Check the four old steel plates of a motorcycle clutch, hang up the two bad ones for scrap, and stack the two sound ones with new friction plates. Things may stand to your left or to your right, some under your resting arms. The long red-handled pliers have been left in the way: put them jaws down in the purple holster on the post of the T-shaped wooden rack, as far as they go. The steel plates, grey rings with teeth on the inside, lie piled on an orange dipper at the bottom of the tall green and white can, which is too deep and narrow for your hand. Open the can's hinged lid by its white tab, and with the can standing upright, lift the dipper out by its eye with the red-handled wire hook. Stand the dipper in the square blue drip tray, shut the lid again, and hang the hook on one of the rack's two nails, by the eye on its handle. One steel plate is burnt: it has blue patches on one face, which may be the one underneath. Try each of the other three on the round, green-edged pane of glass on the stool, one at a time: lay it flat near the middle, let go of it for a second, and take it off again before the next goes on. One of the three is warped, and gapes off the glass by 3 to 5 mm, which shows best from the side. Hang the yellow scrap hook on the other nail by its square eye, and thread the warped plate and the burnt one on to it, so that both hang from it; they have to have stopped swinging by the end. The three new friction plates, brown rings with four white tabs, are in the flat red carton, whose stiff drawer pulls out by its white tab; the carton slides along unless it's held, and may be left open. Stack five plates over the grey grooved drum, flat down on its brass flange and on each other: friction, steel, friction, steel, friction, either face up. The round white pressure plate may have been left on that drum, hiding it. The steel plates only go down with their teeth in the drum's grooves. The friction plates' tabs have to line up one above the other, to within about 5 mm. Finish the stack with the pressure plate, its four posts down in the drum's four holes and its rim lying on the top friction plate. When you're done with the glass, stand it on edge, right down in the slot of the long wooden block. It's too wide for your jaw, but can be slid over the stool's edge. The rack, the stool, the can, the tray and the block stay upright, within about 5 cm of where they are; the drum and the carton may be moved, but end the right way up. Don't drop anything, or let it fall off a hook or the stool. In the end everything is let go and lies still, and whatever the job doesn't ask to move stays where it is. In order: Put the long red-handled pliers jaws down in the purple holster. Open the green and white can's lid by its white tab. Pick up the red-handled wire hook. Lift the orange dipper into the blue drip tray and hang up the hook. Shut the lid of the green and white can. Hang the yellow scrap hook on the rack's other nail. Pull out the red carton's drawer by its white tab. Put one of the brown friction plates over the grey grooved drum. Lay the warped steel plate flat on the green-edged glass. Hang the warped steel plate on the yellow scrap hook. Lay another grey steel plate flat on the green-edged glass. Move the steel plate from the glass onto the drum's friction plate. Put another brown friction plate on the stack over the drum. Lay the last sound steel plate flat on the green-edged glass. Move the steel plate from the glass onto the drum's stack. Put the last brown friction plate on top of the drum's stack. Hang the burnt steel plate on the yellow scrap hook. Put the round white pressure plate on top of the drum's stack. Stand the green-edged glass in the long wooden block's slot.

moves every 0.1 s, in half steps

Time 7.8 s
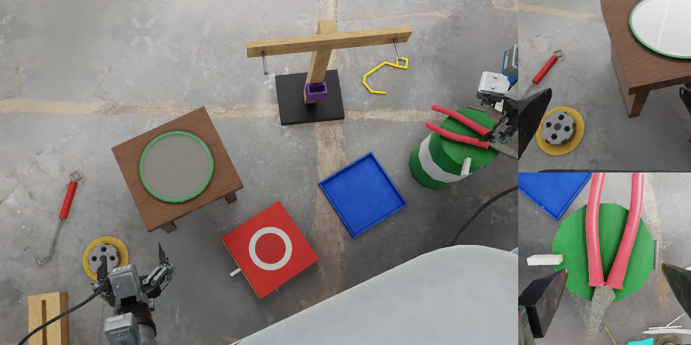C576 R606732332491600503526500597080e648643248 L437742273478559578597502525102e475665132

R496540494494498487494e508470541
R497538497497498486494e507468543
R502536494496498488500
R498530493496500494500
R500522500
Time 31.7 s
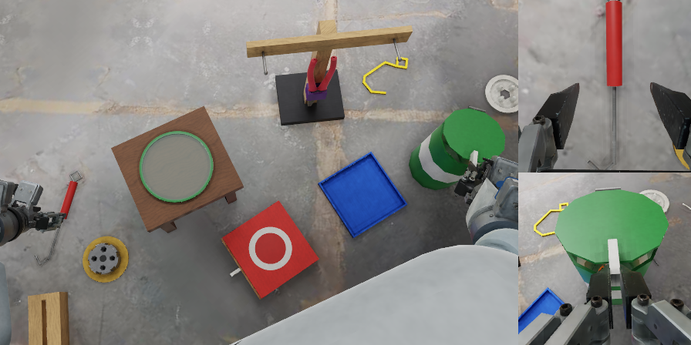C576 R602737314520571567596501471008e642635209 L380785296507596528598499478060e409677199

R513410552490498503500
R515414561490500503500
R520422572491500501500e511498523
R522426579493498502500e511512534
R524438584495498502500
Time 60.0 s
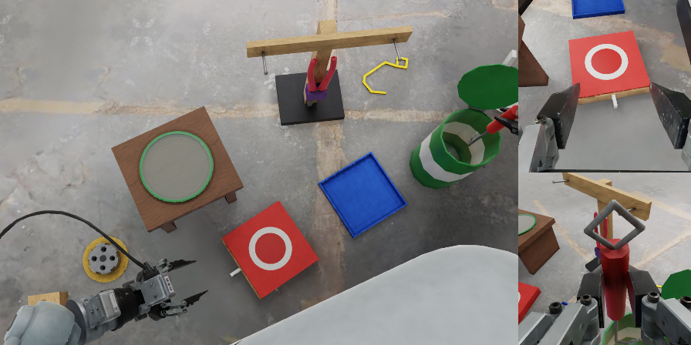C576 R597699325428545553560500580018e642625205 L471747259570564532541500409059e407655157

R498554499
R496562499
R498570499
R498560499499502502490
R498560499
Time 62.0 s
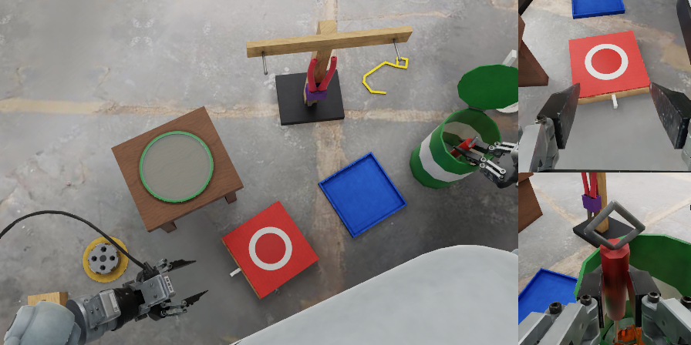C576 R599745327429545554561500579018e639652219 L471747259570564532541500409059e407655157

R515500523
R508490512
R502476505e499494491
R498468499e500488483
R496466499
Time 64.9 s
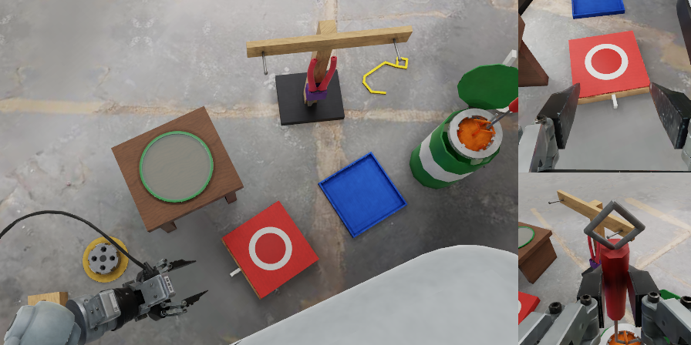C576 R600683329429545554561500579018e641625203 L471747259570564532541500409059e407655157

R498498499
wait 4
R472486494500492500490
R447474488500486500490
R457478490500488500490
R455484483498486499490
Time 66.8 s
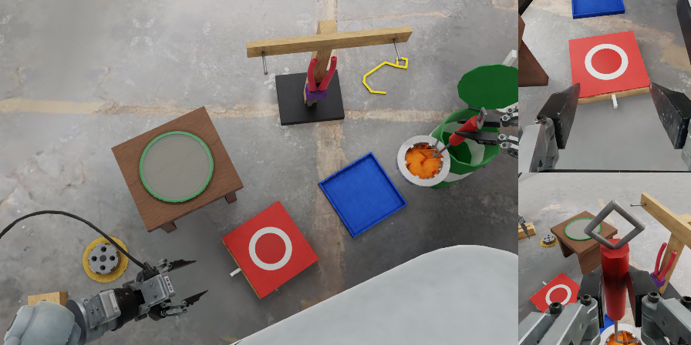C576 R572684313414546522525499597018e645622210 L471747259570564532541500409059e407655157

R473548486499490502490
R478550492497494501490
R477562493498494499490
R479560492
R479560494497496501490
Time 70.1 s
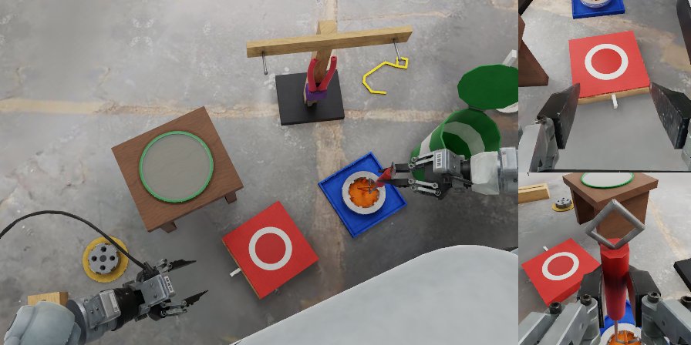C576 R556739307412546508509500600018e646646237 L471747259570564532541500409059e407655157

R501524503
R501532498
R501540492
R503528493
R501514485
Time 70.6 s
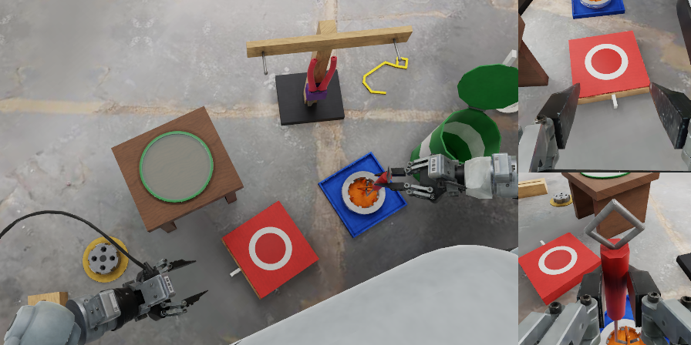C576 R555745307412546509510500600018e644651237 L471747259570564532541500409059e407655157

R500506478e494506476
R497506473e493506472
R499502485
R500500489
R501502485
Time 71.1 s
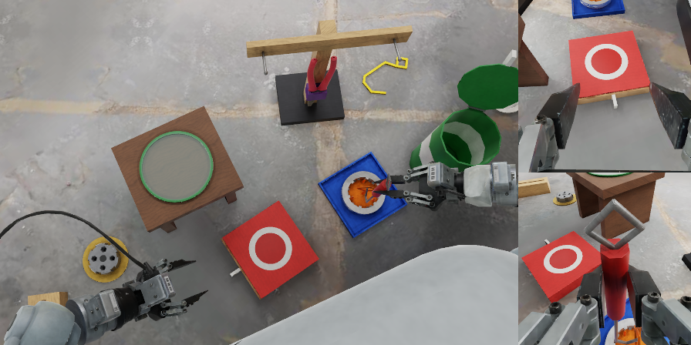C576 R555746303412546508509500600018e643652233 L471747259570564532541500409059e407655157

R498502482
R498502482
R500500483
R500502487e493508480
R500502494e493510485
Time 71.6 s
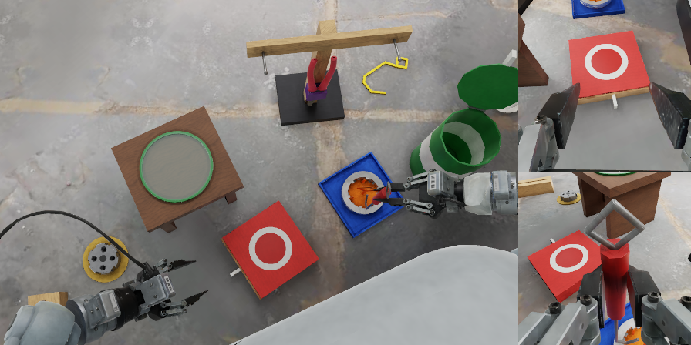C576 R555746300412546508509500600018e643651230 L471747259570564532541500409059e407655157

hold
hold
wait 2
R501470498
R500440496
R496428492
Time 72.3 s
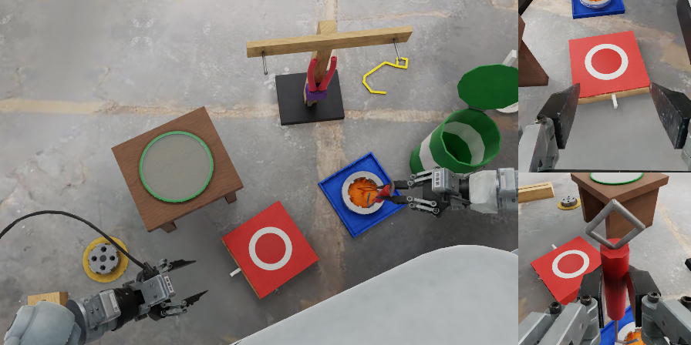C576 R555739299412546509510500599018e644647227 L471747259570564532541500409059e407655157

R492428493500500500490
R468432516500514500490
R447436538500528500490
R431436542499532502490
R427436545499532502490
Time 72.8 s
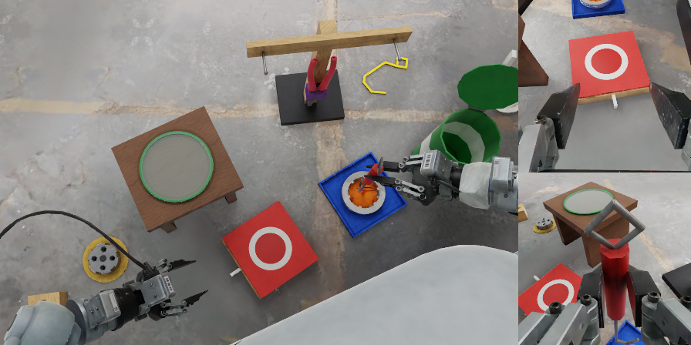C576 R545724308416547526530501595018e644642219 L471747259570564532541500409059e407655157

R431442540501530503490
R437450536501526503490
R447462527501520503490
R446466531501522503490
R444474536499526502490
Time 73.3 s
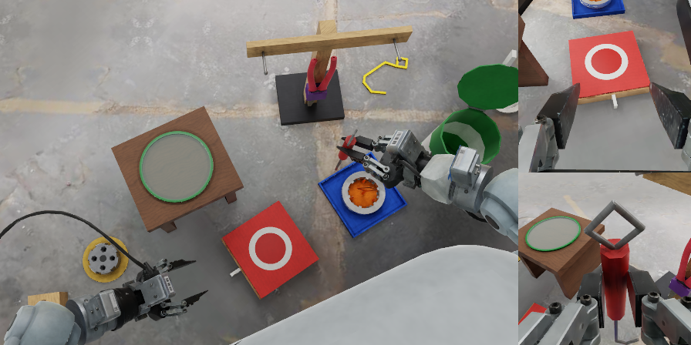C576 R532714318425547546553501585018e638650214 L471747259570564532541500409059e407655157

R447474527499520502490
R446482529501520503490
R443492538501526503490
R449492528499520504490
R447498527499520504490
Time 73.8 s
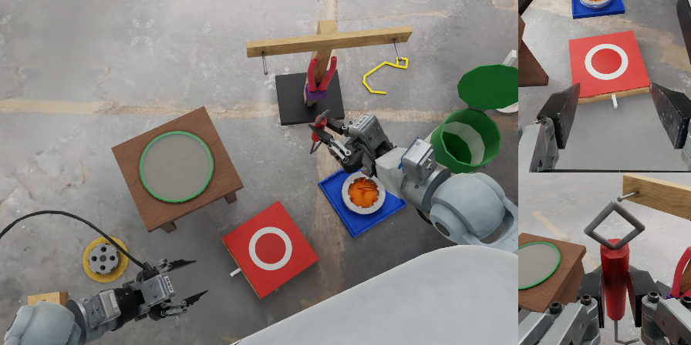C576 R521712326434546559567501574018e630663213 L471747259570564532541500409059e407655157

R445510539500526500490
R446508529499520504490
R449514528499520504490
R454522532500524500490
R450520526499520502490
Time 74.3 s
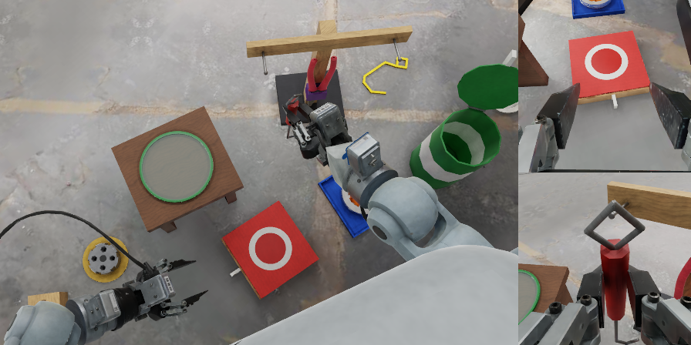C576 R509715336450546573583501556018e610682214 L471747259570564532541500409059e407655157

R469514514499510502490e476526525
R476514512497508501490e490518533
R478514513498510499490
R474512512500510500490
R479512509500508500490e488516527
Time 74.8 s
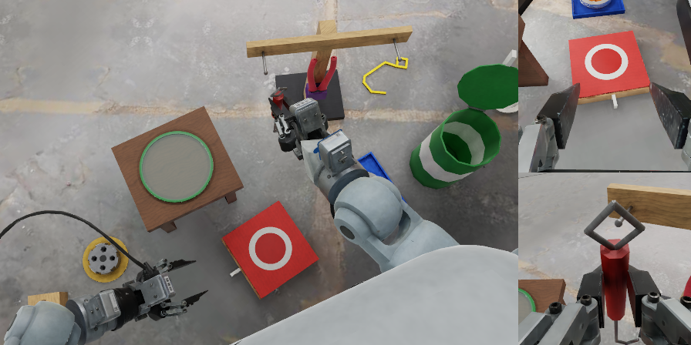C576 R504717340456546578588502548018e602688218 L471747259570564532541500409059e407655157

R483512506498506499490e501512537
R485508507500504500490
R485508505500504500490
R487510506498506499490e496510526
R485510505e501510537
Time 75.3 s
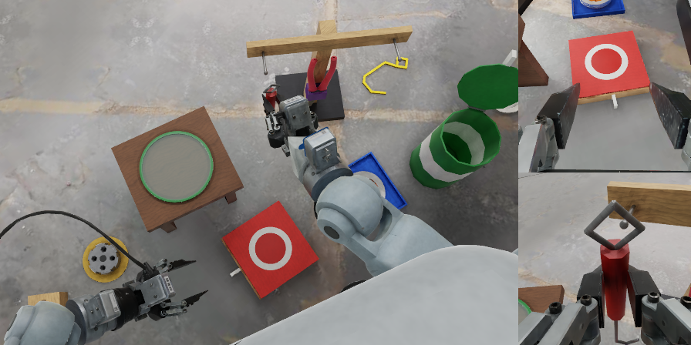C576 R501718343461546580590502543018e601691225 L471747259570564532541500409059e407655157

R488506504
R496506500
R499504497
R499504497
R499504497
R499504497
R499504497
R499504497
hold
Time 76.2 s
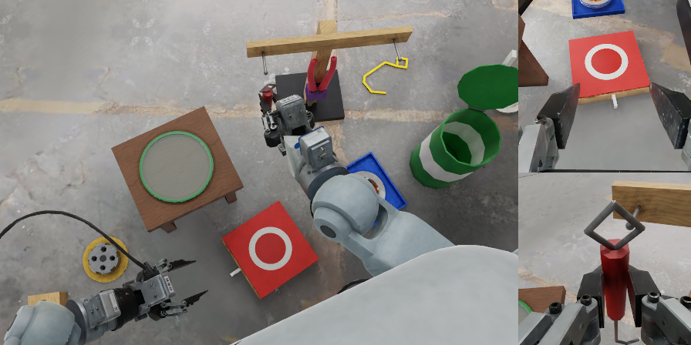C576 R500719343461546580590502543018e601692228 L471747259570564532541500409059e407655157

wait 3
R500522517500502500490
R498542533
R497538535
R501518532e507504545
R499506532e511502549
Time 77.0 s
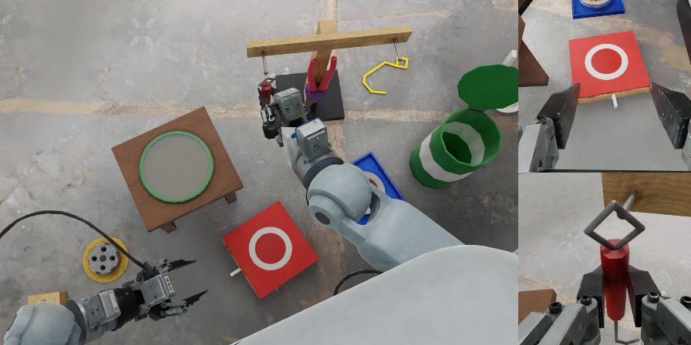C576 R499725350462547580591503542018e600693234 L471747259570564532541500409059e407655157

R497504531
R494506528
R496506528
R499504530e504502536
R499504525e506500534
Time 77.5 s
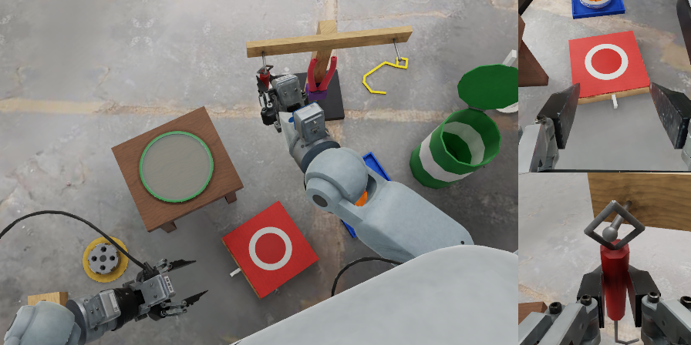C576 R498727356462547580591503542018e600694241 L471747259570564532541500409059e407655157

R499502521
R497504514
R498502512
R498506510
R499510508e506498517
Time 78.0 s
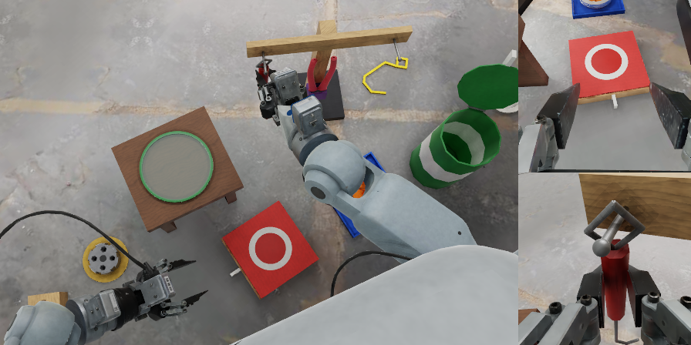C576 R498728359462546580591502542018e600694244 L471747259570564532541500409059e407655157

R500512506e509496516
R501508503
hold
hold
hold
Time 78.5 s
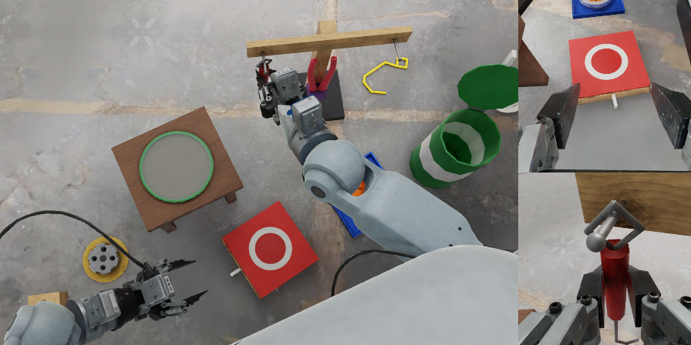C576 R498729360462546580591502542018e601694246 L471747259570564532541500409059e407655157

R500502500500500500527
R500502500500500500527
R500500500500500500524
R500500500500500500507
hold
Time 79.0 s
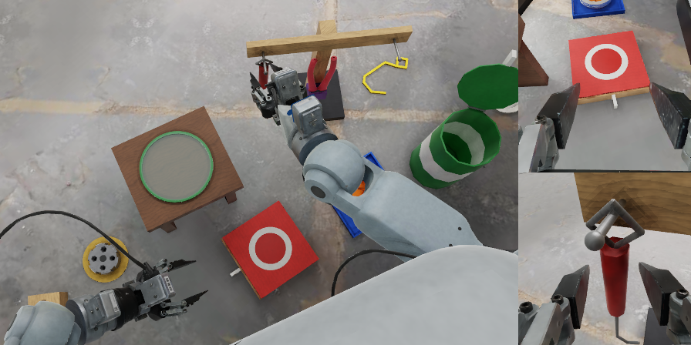C576 R498729360462546580591502542044e601694246 L471747259570564532541500409059e407655157

hold
hold
hold
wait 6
R512498474
R523494449
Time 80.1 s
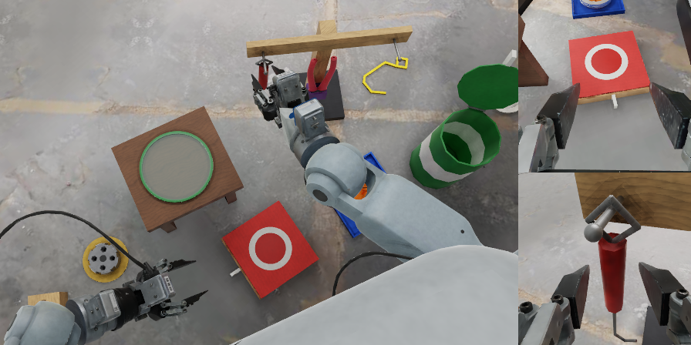C576 R499729359462546580591502542044e602693245 L471747259570564532541500409059e407655157

R535490441
R539482446497502501500
R554474469498508499495
R561466486497512501495
R559466497497512501500
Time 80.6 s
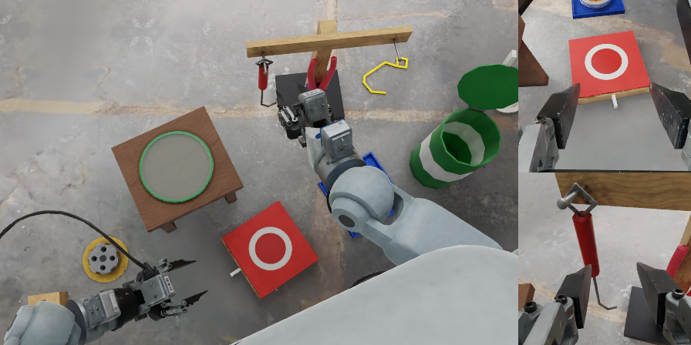C576 R510725349466548581593503538040e611688235 L471747259570564532541500409059e407655157

R560464499496512500500
R565462503496512499500
R568458506498512499500
R546472502497508501500
R546472502497508501500e527480502
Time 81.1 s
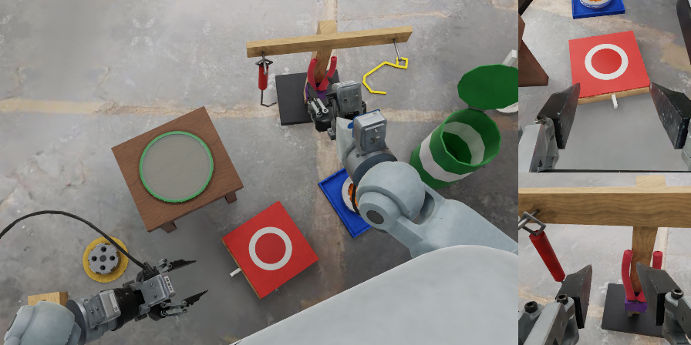C576 R526718349474551582596504528040e617683230 L471747259570564532541500409059e407655157

R559468503496512499500e533474504
R568458506498512499500
R542470503498508499500
R547472505498510499500
R556470504496512500500e532472506
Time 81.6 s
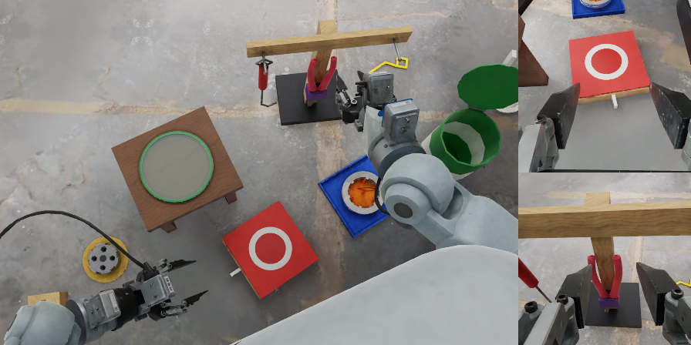C576 R538712350481554582598504520040e622679229 L471747259570564532541500409059e407655157

R571462505496512499500e543462510
R544470504498506499500
R545476504496508500500
R561478504492512499500e534466511
R574470507492514499500e545454517
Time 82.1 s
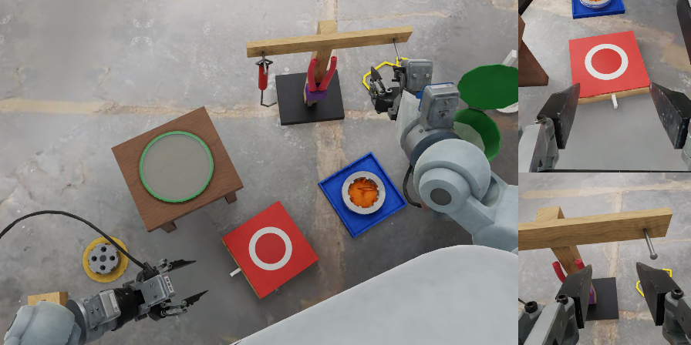C576 R554706350490560579599505509040e630670231 L471747259570564532541500409059e407655157

R543476505498506499500
R547482507496508499500
R559488503487510500500e532460516
R574480509487514500500e543448523
R575480511488512498500
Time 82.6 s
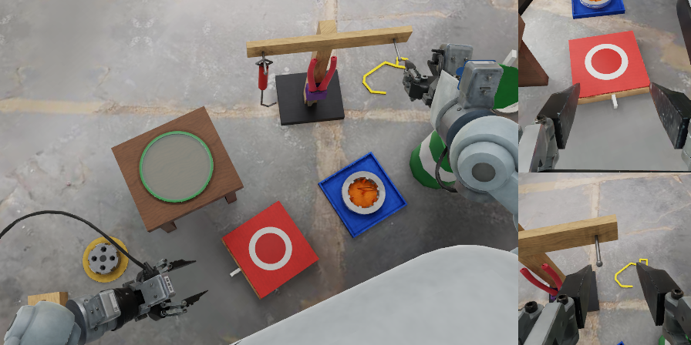C576 R569703351496568574600506500040e638661234 L471747259570564532541500409059e407655157

R576488509485512499500
R579490511484514498500e530454518
R581492511484514498500e538440525
R581494511484512496500
R580498509482512497500
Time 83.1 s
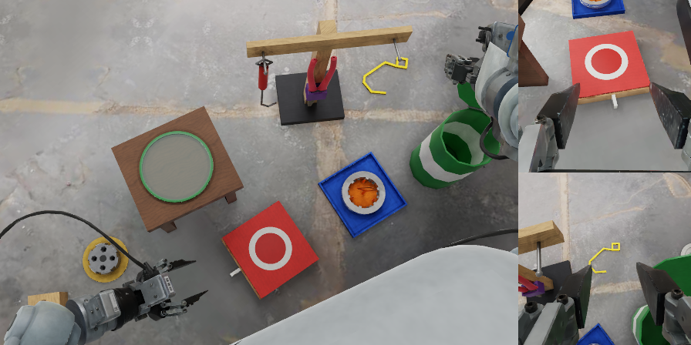C576 R587702352503579561599505488040e643652237 L471747259570564532541500409059e407655157

R579496511483514500500e526446521
R581494513484514498500e531432525
R578496508484512498500
R553496507490508498500
R543498505492508499500e516452515
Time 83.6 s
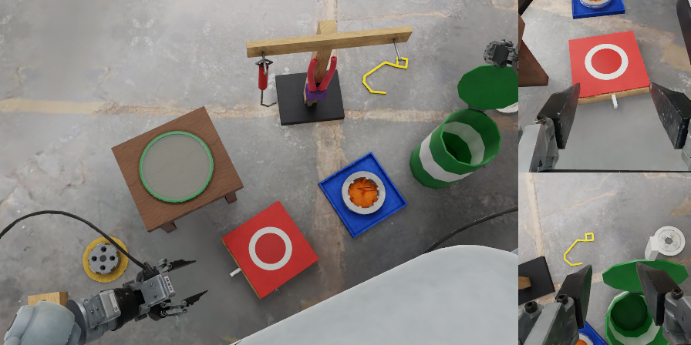C576 R602701354508586550598503479040e648643241 L471747259570564532541500409059e407655157

R535500503490506498500e521440519
R541498505493506497500
R533498504494506500500
R527500502494504500500e509458510
R521498501e512448513
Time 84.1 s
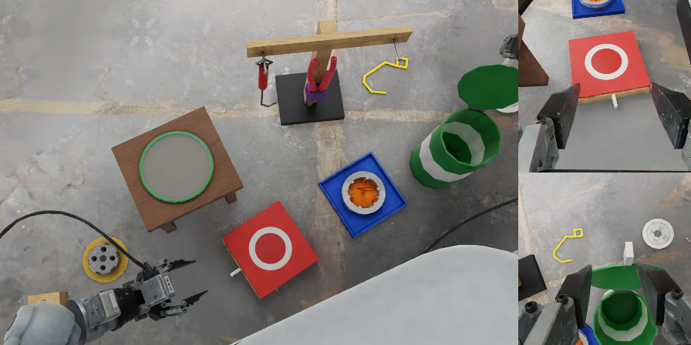C576 R609701355510589544597502475040e651634245 L471747259570564532541500409059e407655157

R521500501496502499500
R519502501494504500500
R518498503496504499500
R516498502496502499500e505468508
R509500499e504468506
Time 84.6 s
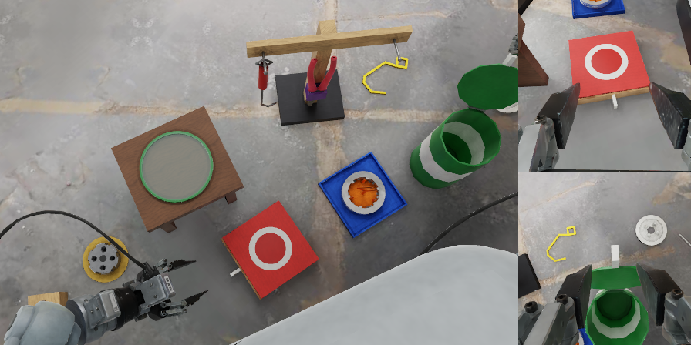C576 R613701355511591541596500473040e652627247 L471747259570564532541500409059e407655157

R506500500
hold
hold
hold
R502520507500500500495
R503536514500500500495
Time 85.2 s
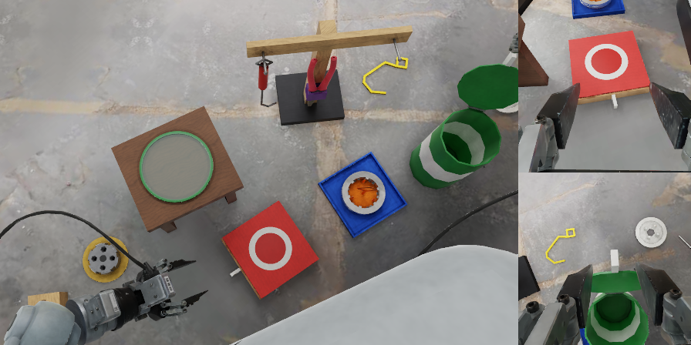C576 R613703357511591541596500473037e652625248 L471747259570564532541500409059e407655157

R505542508498500499492
R506526502498500499492e501474513
R504522501500500500492e501472513
R504520506500500500495
R505522504
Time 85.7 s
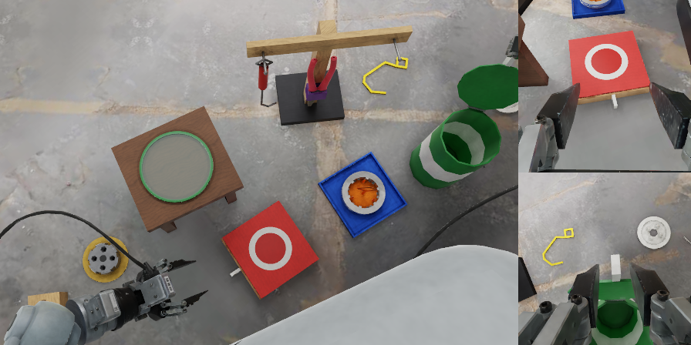C576 R614709358511591541596501473027e652621251 L471747259570564532541500409059e407655157

R503518503
R504518501
R504516501e501482515
R504518501e501480515
R503514503
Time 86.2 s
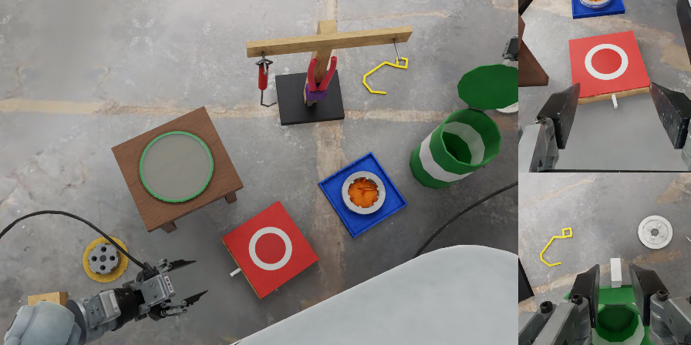C576 R614713360511591541596501473026e652618255 L471747259570564532541500409059e407655157

R502508501500500500495
R501504496498500499495
R501502496498500499492
R501502498500500500492
R501502498500500500492
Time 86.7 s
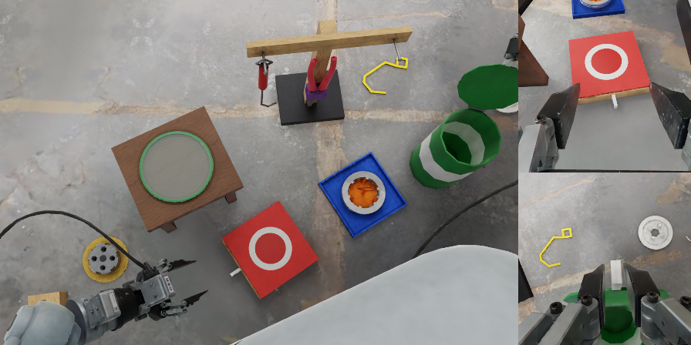C576 R614714360511591541596501473017e652618255 L471747259570564532541500409059e407655157

R501502498500500500492
R501502496500500500493
R501502496498500499495
R499502497498500499495
R499502497500500500495
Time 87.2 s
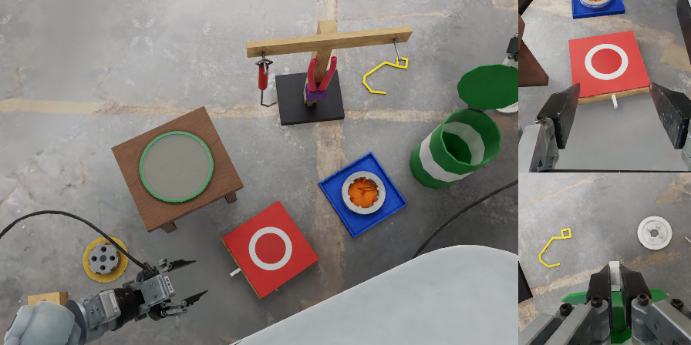C576 R615714360511591541596500473008e652618255 L471747259570564532541500409059e407655157

R499502497500500500495
R499502497500500500495
R499502497500500500506
hold
hold
R499502497
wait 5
R495496485
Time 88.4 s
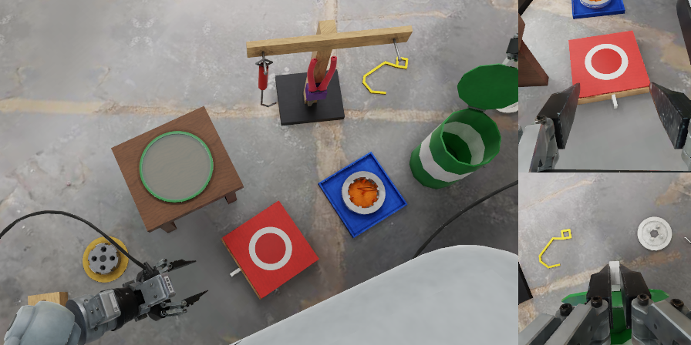C576 R615714360511590541596500473008e652618255 L471747259570564532541500409059e407655157

R493492472
R488490459
R485488454
R481492442
R480496433e501484453
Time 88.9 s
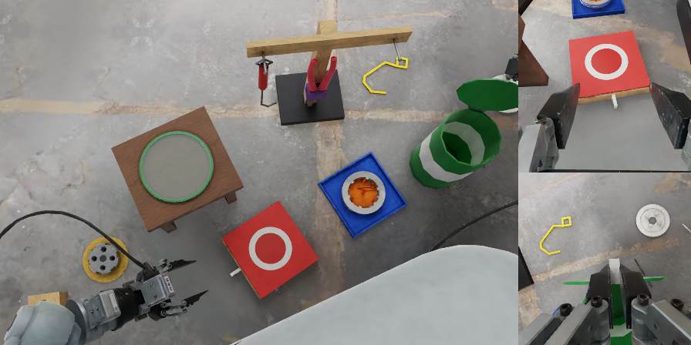C576 R612712350511591541596500472008e653619246 L471747259570564532541500409059e407655157

R483498449e499480468
R485504449
R484510441
R484512447
R484520447
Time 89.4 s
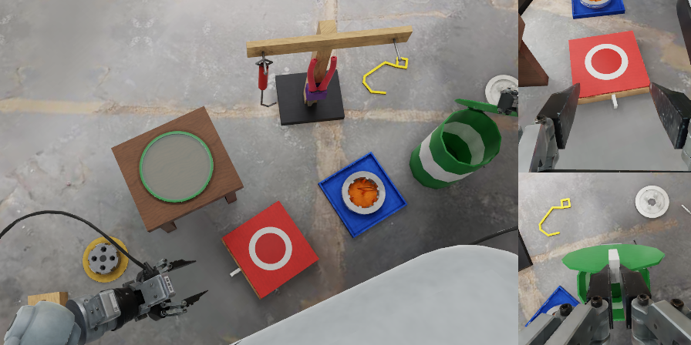C576 R608714335511590541596500473008e652615236 L471747259570564532541500409059e407655157

R483528442
R486526448
R486532452
R486540452
R487538455e499508487
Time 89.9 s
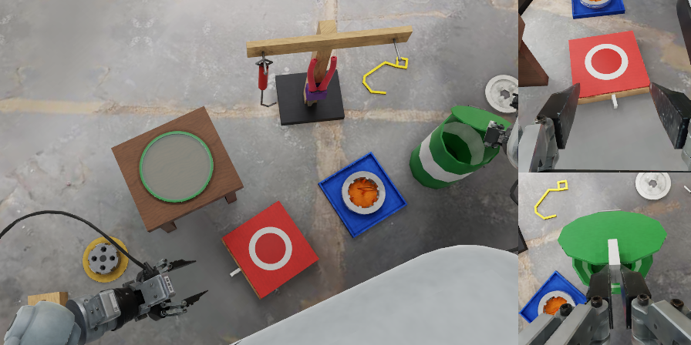C576 R604722323511590541596500473008e652613232 L471747259570564532541500409059e407655157

R490542460e498514493
R489550462
R490544469
R494548476
R496550482
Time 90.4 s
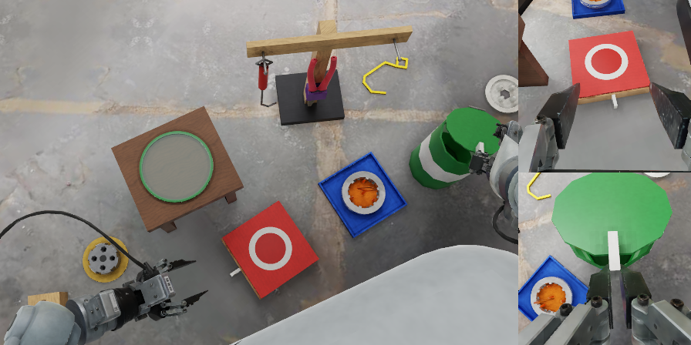C576 R602733315511591541596501473008e652615234 L471747259570564532541500409059e407655157

R498550482
R501530492
R501524496
R503526499
R502526501
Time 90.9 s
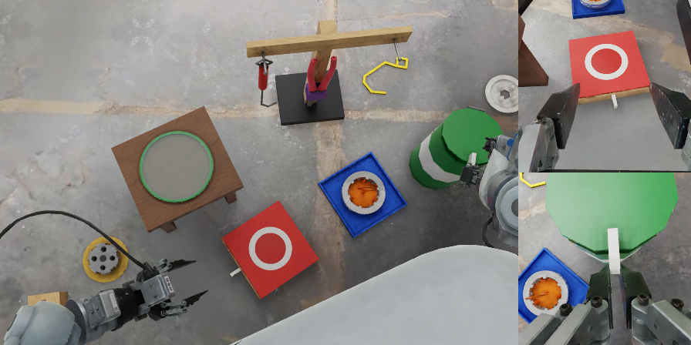C576 R601741312511591540596501473008e653617240 L471747259570564532541500409059e407655157

R504522501
R503518503e500514506
R503516503e500514504
R503514503
R503514503
